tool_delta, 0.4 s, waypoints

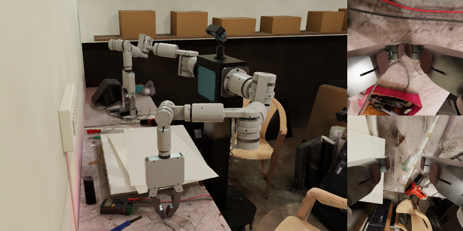R -293 728 2058, 0 100 1, -37 -1 93, 101. L -33 872 1143, 0 100 0, 97 -1 24, 15. Base. Camera 876, 0 34 94, 100 0 0

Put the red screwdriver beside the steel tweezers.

R500500500500500500500 L500500500500500500501 B520500500
